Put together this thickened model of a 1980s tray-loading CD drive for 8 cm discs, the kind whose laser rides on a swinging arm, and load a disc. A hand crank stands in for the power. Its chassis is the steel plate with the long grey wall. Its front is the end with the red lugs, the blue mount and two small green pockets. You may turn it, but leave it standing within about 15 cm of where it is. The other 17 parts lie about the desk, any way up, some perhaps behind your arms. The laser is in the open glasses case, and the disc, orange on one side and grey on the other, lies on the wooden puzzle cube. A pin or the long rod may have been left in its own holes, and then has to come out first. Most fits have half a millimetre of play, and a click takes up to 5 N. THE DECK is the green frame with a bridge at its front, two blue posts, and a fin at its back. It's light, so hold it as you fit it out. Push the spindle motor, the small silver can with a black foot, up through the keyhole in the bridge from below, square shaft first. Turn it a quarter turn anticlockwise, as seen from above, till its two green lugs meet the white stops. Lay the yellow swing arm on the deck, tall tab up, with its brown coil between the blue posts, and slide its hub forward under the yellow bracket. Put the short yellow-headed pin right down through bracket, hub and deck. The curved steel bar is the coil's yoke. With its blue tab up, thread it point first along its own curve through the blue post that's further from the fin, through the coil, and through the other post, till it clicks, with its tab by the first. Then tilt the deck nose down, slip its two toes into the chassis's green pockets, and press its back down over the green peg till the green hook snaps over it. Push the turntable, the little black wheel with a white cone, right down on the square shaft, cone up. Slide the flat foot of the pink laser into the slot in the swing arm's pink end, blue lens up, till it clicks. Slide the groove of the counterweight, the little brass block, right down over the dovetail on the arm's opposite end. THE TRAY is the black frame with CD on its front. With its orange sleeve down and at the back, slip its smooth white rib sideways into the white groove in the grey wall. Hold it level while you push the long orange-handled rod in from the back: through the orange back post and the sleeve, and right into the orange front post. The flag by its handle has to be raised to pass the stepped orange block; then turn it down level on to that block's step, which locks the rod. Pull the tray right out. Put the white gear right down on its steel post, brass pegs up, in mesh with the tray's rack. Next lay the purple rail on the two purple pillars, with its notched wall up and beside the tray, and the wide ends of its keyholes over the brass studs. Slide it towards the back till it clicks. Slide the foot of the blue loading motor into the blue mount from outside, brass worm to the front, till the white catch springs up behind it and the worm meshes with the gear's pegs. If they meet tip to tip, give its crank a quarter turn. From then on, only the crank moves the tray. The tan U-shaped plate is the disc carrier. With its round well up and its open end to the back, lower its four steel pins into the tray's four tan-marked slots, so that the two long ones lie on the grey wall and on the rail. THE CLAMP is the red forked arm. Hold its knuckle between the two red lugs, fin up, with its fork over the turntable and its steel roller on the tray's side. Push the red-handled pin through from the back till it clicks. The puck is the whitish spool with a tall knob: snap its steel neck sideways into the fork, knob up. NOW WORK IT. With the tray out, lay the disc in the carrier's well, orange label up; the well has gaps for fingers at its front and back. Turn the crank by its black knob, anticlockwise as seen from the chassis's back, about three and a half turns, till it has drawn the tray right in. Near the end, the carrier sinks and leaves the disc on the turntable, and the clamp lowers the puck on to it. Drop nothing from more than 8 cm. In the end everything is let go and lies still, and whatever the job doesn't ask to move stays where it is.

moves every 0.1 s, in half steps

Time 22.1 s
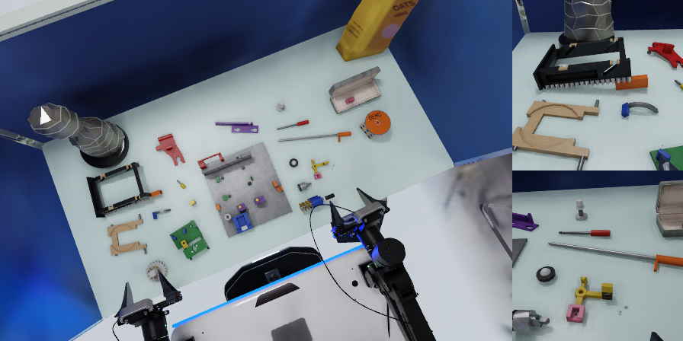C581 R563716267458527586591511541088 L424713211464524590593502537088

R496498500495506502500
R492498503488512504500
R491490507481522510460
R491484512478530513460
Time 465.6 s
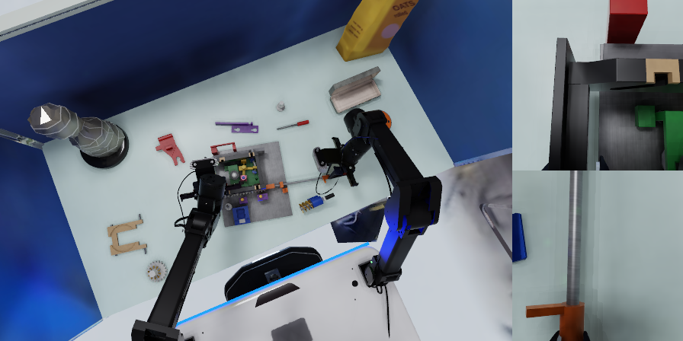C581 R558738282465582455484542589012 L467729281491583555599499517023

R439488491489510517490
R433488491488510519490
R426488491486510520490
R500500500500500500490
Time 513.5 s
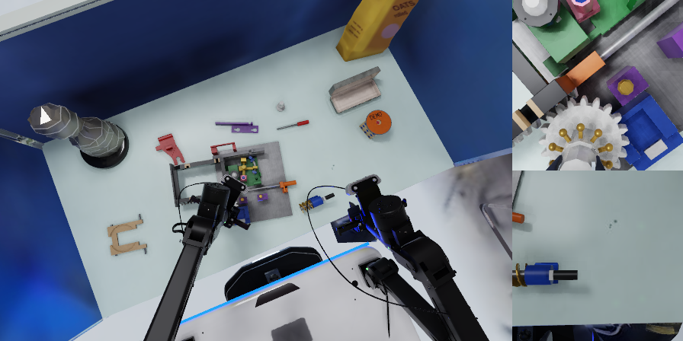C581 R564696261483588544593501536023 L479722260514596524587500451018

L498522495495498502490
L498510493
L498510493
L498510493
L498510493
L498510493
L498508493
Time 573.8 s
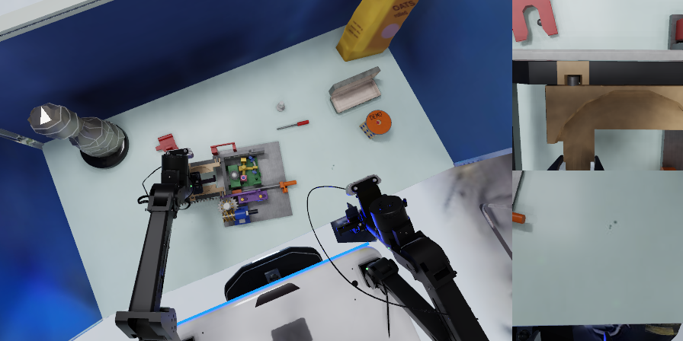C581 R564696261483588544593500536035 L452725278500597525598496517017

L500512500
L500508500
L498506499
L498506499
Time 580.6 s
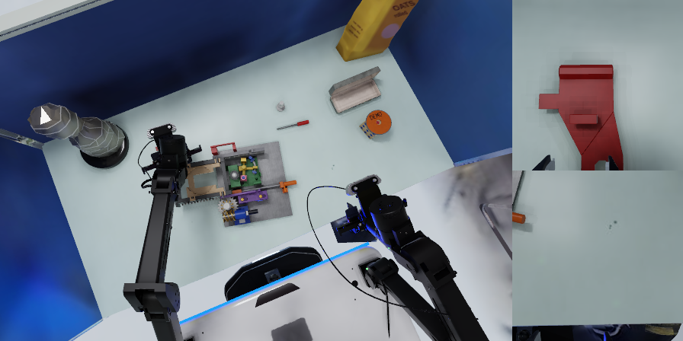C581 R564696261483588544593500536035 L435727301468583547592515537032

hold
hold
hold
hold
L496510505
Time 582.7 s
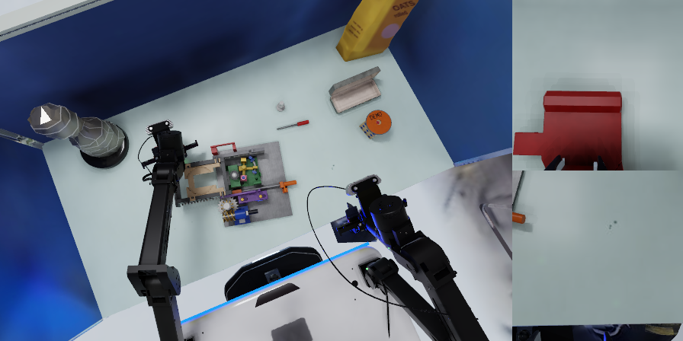C581 R564696261483588544593500536035 L430738307466582547591516539020

L503502499498502499482
L503502499499502497482
L503502499501500498482
L504502500
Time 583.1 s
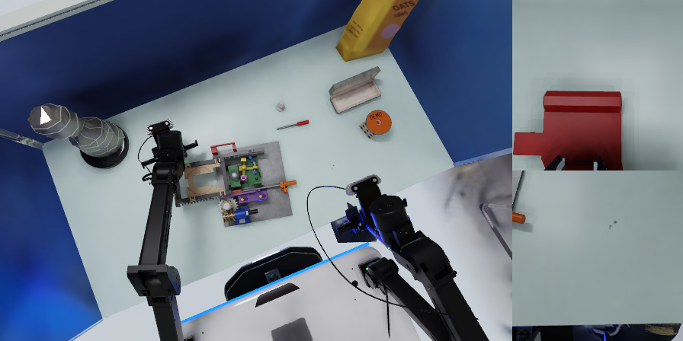C581 R564696261483588544593500536035 L430738307466582547591515538020

hold
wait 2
L501492498
L502484501
L500466500
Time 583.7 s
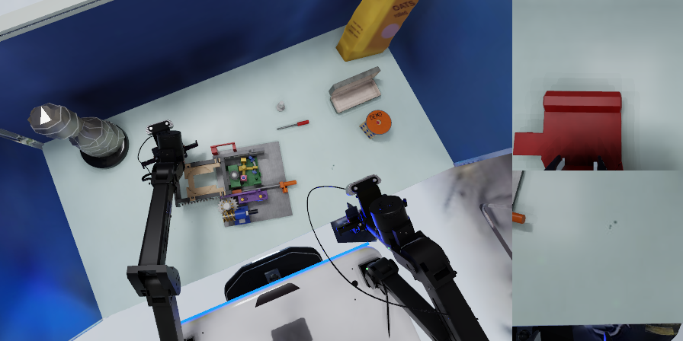C581 R564696261483588544593500536035 L430737307467582546591515538020

L499448504
L497436503
L496434500
L493436491
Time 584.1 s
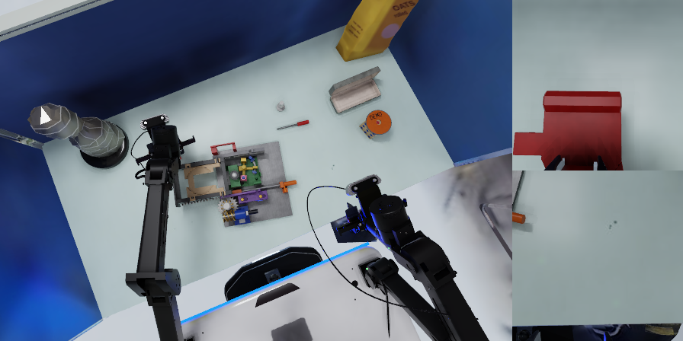C581 R564696261483588544593500536035 L430726308468582547591514538020

L491434486
L479434466499504502490
L466426455501506503490
L453432443501508503490
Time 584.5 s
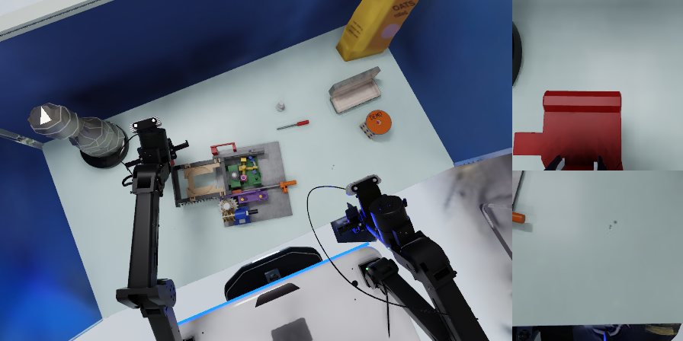C581 R564696261483588544593500536035 L427715301470583546593514535020

L453444445503510503490
L464460454505510504490
L464476456505510504490
L461488451505512504490
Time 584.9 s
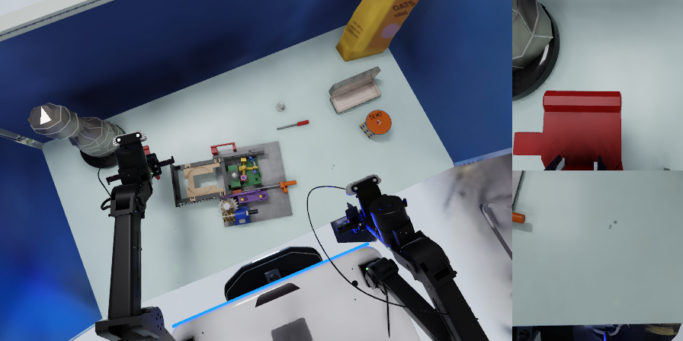C581 R564696261483588544593500536035 L420711290472584547594515530020

L468492462506510502490
L467504468507508503490
L469522469507508503490
L472528468505508504490
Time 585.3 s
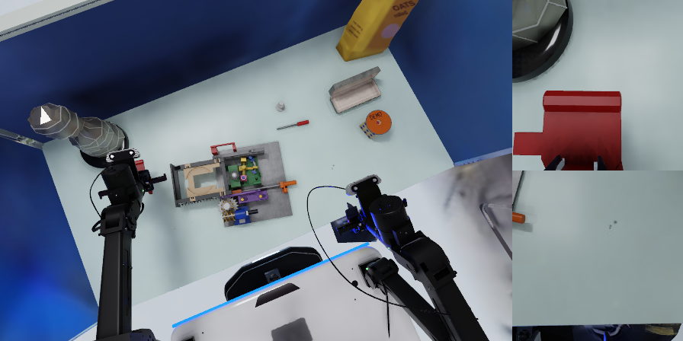C581 R564696261483588544593500536035 L414717281475584549596514525020

L469530471505508504490
L468532472507508505490
L472534474507508503490
L475530482507506503490
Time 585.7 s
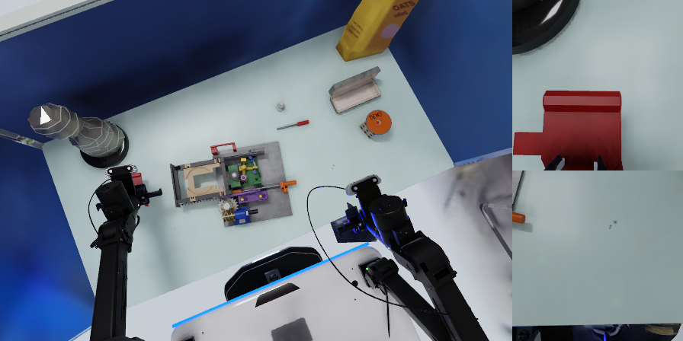C581 R564696261483588544593500536035 L410725274477584549597514521020

L482522491507504503490
L486516497507504505490
L488510498505504504490
L489504500505502504490
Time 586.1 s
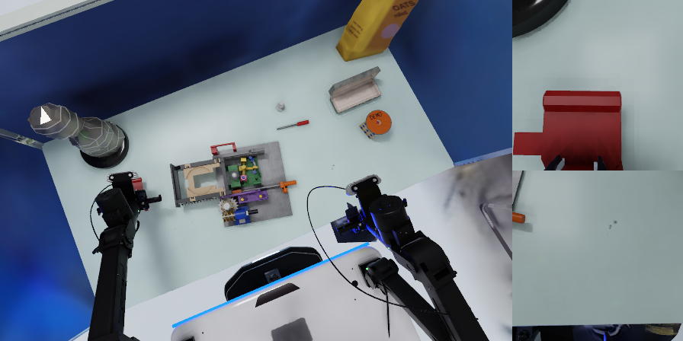C581 R564696261483588544593500536035 L408731271478583551597514518020

L490502503
L493504506
L493506506
L494508504
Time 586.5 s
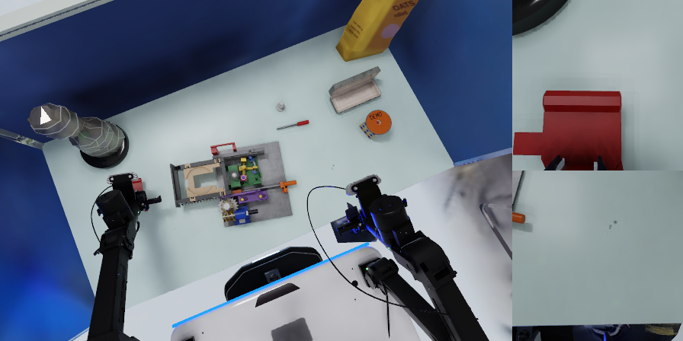C581 R564696261483588544593500536035 L407733271478582552597515519020

L494512504
L494510504
L496504505
L496498505
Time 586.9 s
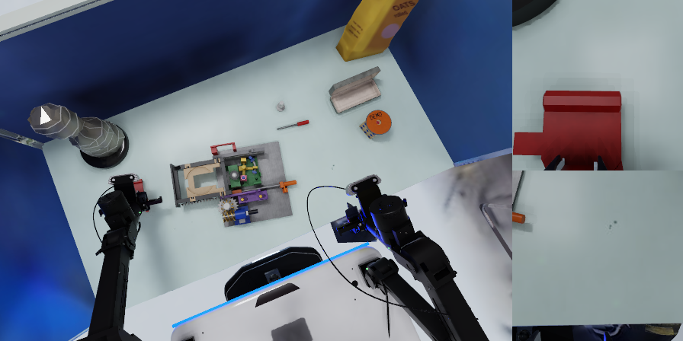C581 R564696261483588544593500536035 L407735270478583552597515519020

L495496507
L493498506
L495498507
L496496505
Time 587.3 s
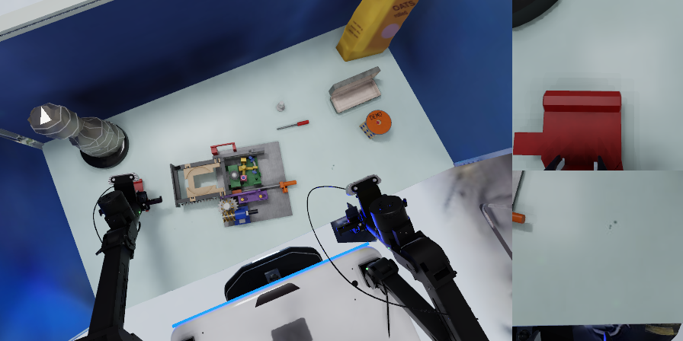C581 R564696261483588544593500536035 L407735270478582552597515519020

L497496503
L497496503
L497498501
hold
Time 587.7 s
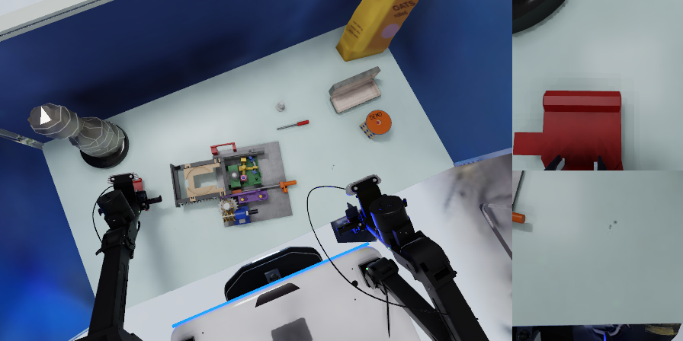C581 R564696261483588544593500536035 L406735271477582553597515519020

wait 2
L500506500502500501490
L500512500
L501512498
L501512498503502499490
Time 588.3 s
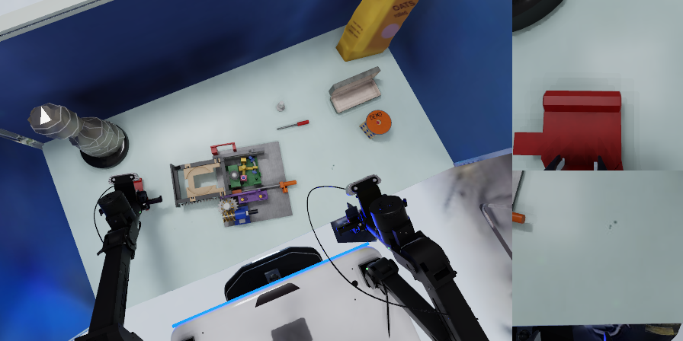C581 R564696261483588544593500536035 L406736271477581554597516519020

L502514501
L502512501
L504506500
L504502500501502498514
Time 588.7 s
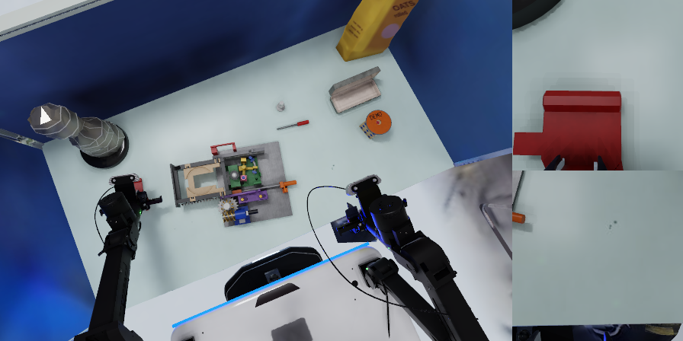C581 R564696261483588544593500536035 L406737271476580554597516519021

L504502500501502498511
L504502500501500498509
L505504498
L504502500
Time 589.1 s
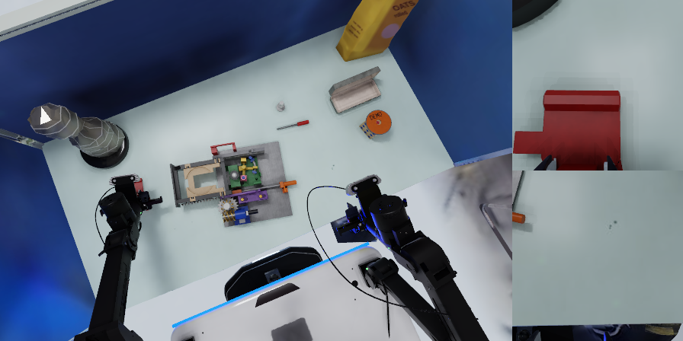C581 R564696261483588544593500536035 L406738271477580555597516519030

hold
L500500500508502501500
L501500498516502504500
L499494502528504506500
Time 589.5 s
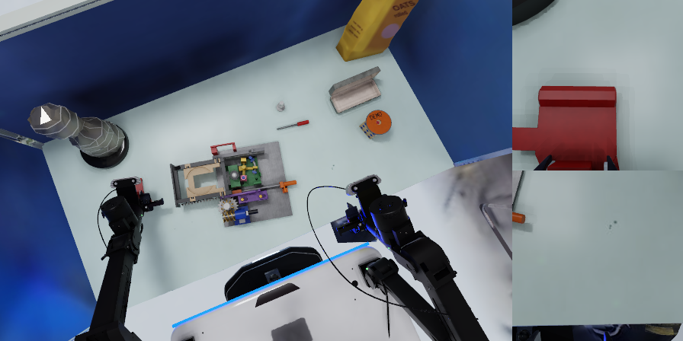C581 R564696261483588544593500536035 L406738270477577560597515519030

L499492504536506507500
L498490506539506509500
L498490506539506509500
L497488507539506509500
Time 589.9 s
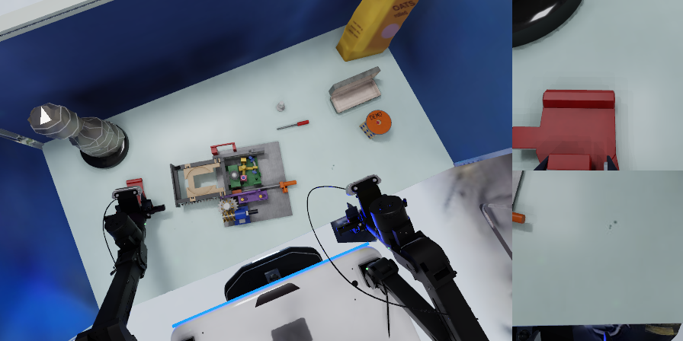C581 R564696261483588544593500536035 L406738270476560576597515519030

L496488509541508510500
L498488510539506509500
L499488508535506509500
L500488506523504507500
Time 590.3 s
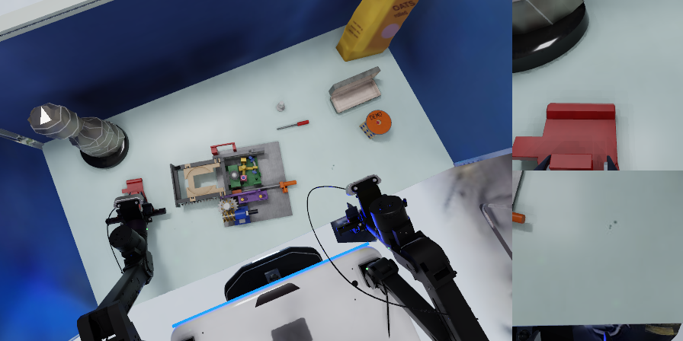C581 R564696261483588544593500536035 L406738271476543587597515519030

L500488504512502502500
L500492504
hold
hold
L497502501
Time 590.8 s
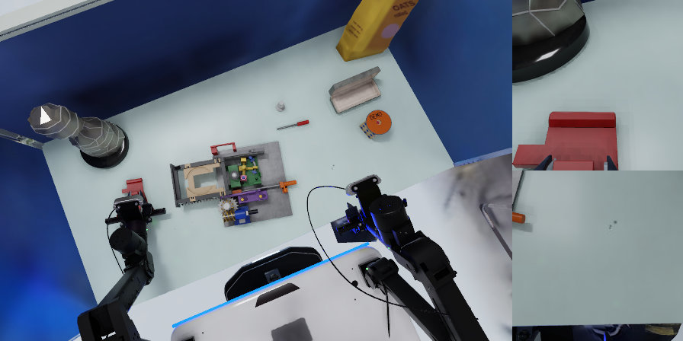C581 R564696261483588544593500536035 L406737271477539589597516518030

L495502502501500498500
L495502502
hold
L502502501501500498471
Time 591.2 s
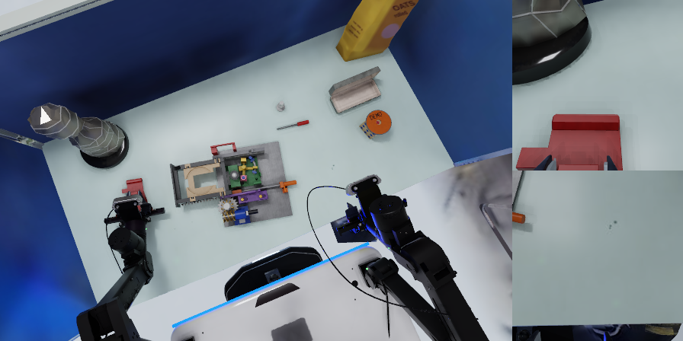C581 R564696261483588544593500536035 L405737271477538589597515518030

L502502501501500498471
L500502500500500500482
L500502500500500500481
L500502500500500500481
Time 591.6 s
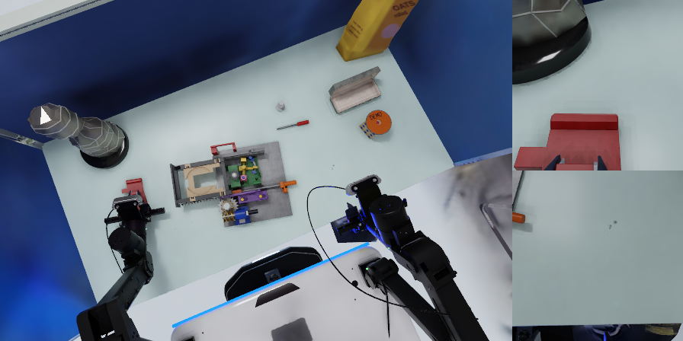C581 R564696261483588544593500536035 L406737271477538590597515519020

hold
hold
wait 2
L500486500
L500472500
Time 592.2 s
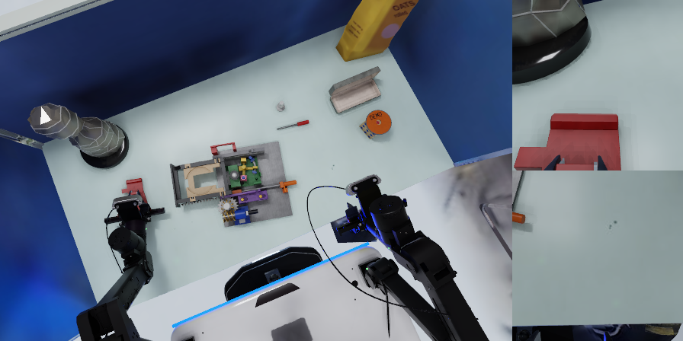C581 R564696261483588544593500536035 L406736271477539589597515518020

L508448501
L512428507501500498490
L535422514500500496490
L555428519497500492490
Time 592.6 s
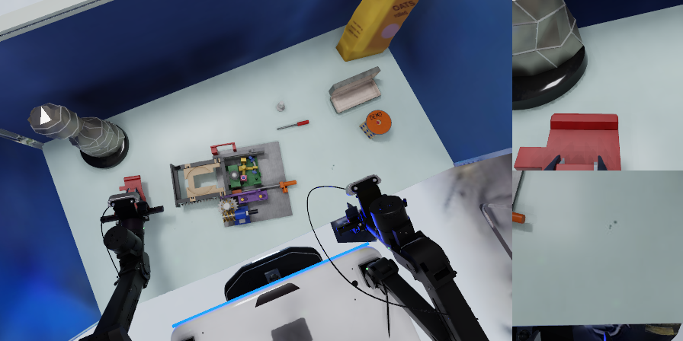C581 R564696261483588544593500536035 L410725273479540589598513518020

L577432523494500489490
L584432526492498486490
L587432525492498486490
L587432525492498486490
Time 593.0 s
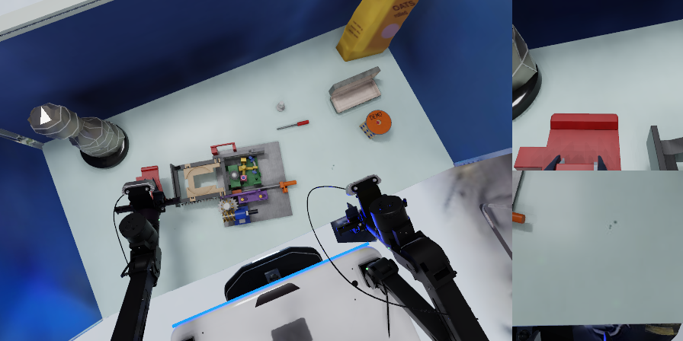C581 R564696261483588544593500536035 L427712279484545588599506515020

L576442521492496488490
L566452517494496489490
L555462513493496491490
L558472516495496492490
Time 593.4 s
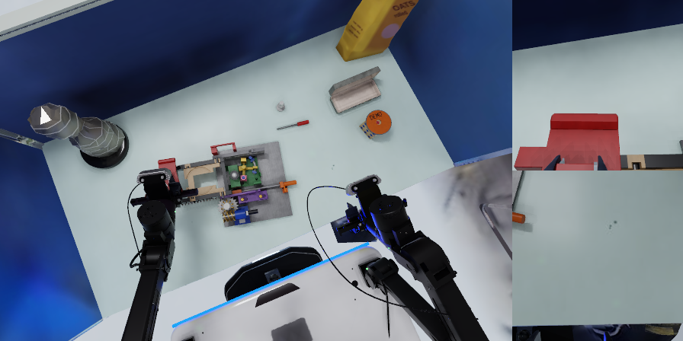C581 R564696261483588544593500536035 L439705282487550585599501515020

L565482521495496492490
L564492518495498492490
L562502518495498490490
L563506520495496490490
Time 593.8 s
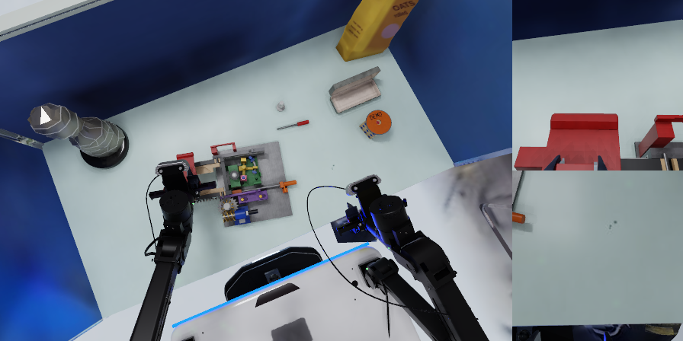C581 R564696261483588544593500536035 L453705287490555583599495515020

L567510522495496490490
L569510522495498490490
L560506521495496492490
L553504518497496492490
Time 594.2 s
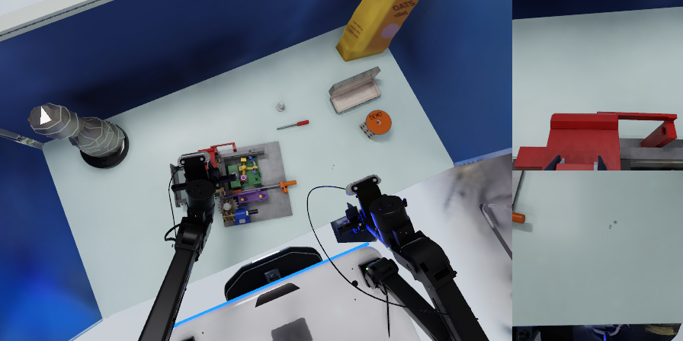C581 R564696261483588544593500536035 L467708291494559581598489515020

L540502513498496495490
L532502512500496496490
L526498510500496496490
L522496509
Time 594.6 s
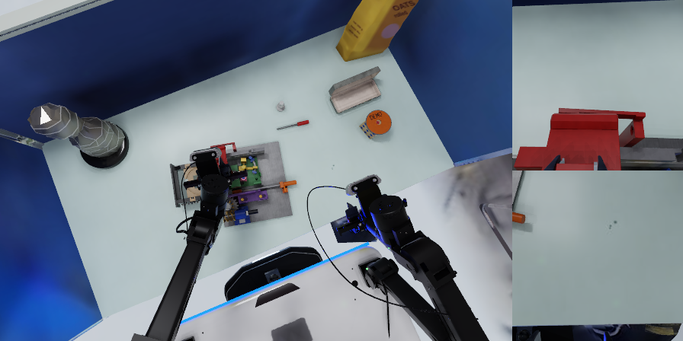C581 R564696261483588544593500536035 L473710293496561579598486515020

L517494507
L512494507501498498490
L510494506
L512494507
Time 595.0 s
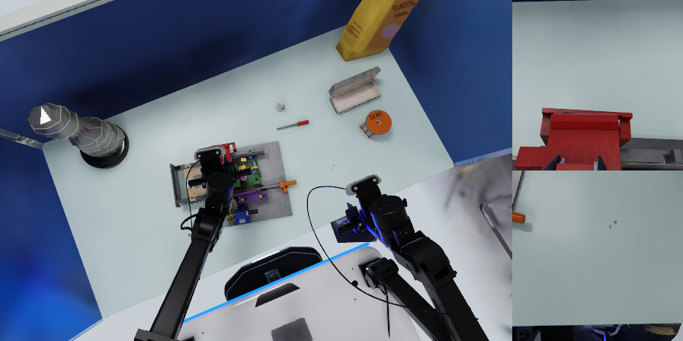C581 R564696261483588544593500536035 L476711294497561579598485516020

L515494506501498498490
L511494504
L505492504
L499490502
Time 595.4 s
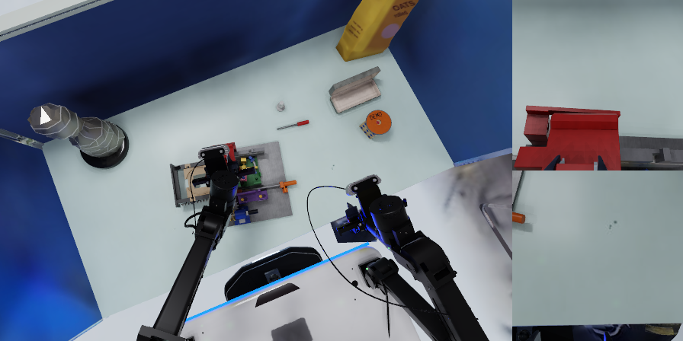C581 R564696261483588544593500536035 L478711294497562579597484516020

L497490501
L497490501
L497488501
L497488501
L497490501
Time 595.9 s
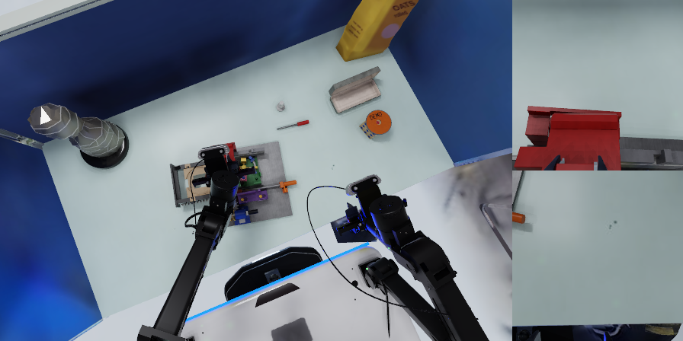C581 R564696261483588544593500536035 L478711295496562579597485517020

L499492502
L499492502
L500494500
hold
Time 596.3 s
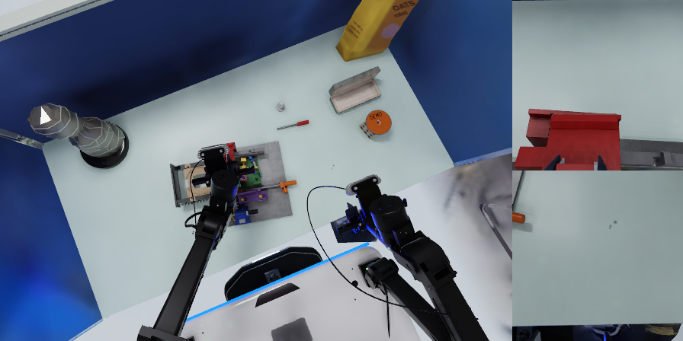C581 R564696261483588544593500536035 L478710295496561579597484517020

hold
hold
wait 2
L500510500
L500518500
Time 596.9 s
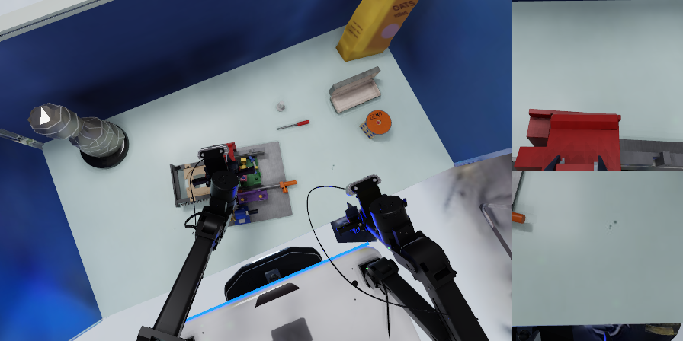C581 R564696261483588544593500536035 L478711295496561579597484517020

L502520501
L497516501
L495516502
L489516500499500502490
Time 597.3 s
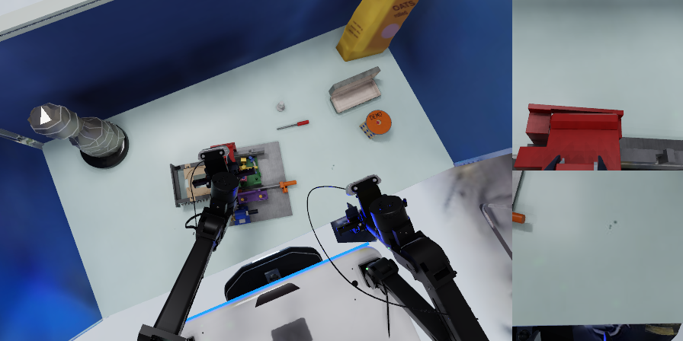C581 R564696261483588544593500536035 L478712294496561579597484517020

L487512501499502504490
L491510501497502507490
L497508501498502512490
L497510501496500516490
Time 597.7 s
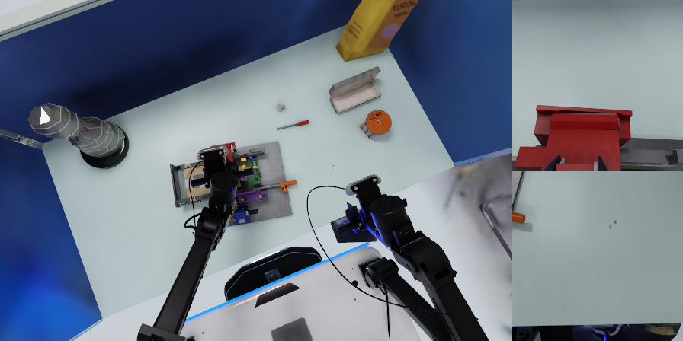C581 R564696261483588544593500536035 L476713294494561579598488517020

L499512502495500517490
L502512501495500517490
L500512500495500517490
L499510502495500513490
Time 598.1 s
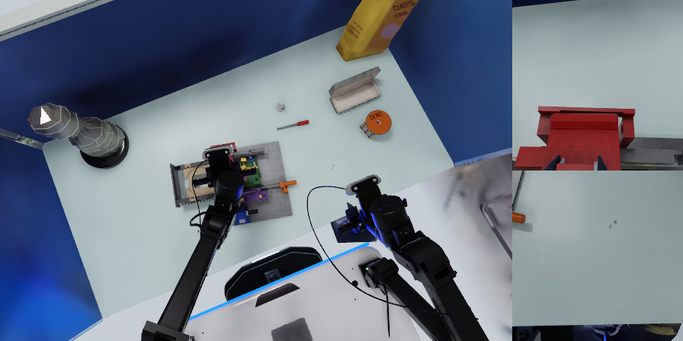C581 R564696261483588544593500536035 L477713294488561578598497517020

L497510501497502507490
L498510499
L498510499
L499508502
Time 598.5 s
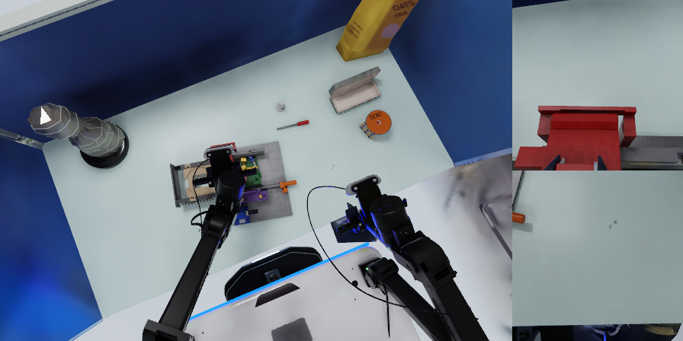C581 R564696261483588544593500536035 L477713294487561578599499517020

L499508502
L499506502
L497506501
L498506499
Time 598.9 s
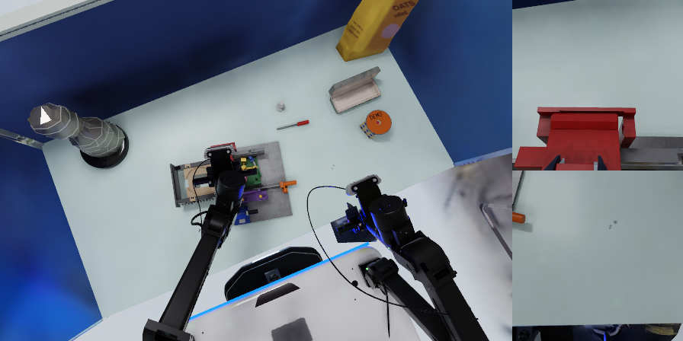C581 R564696261483588544593500536035 L477714295487561578599500516020

L500506500
L500504500
L499504497
L501504498
L501504498
L501504498
L501504498
L501504498
hold
L501504498
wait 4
L496502499
L493502497
L499502497
L503502499
L507502498
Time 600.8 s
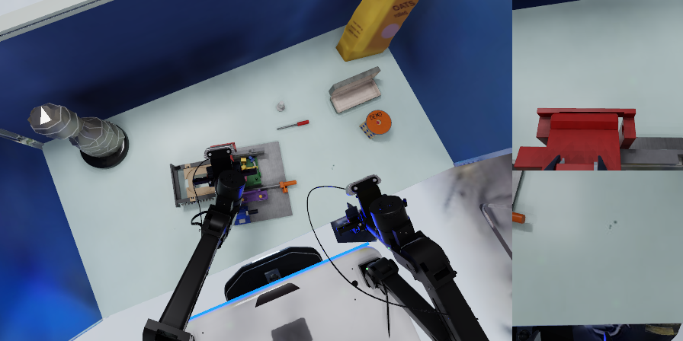C581 R564696261483588544593500536035 L477714295487561578599500516020

L509502499
L506502500
L506502500
L506502500
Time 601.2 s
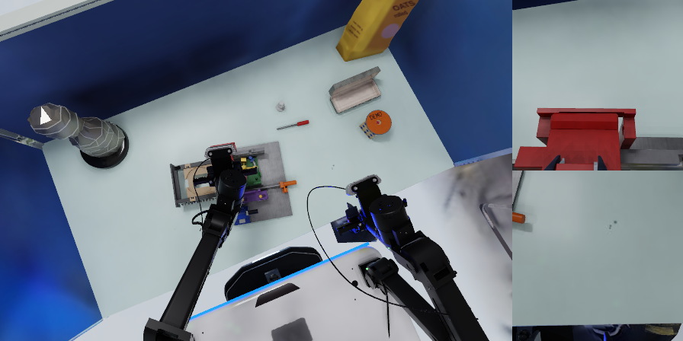C581 R564696261483588544593500536035 L477714295486561578599501517020

L504502500
L504502500
L504500500
L504500500
L504500500
L504500500
L504500500
hold
L504502500
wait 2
L506500500
L510500502
L513500501
L514500501
L506486507
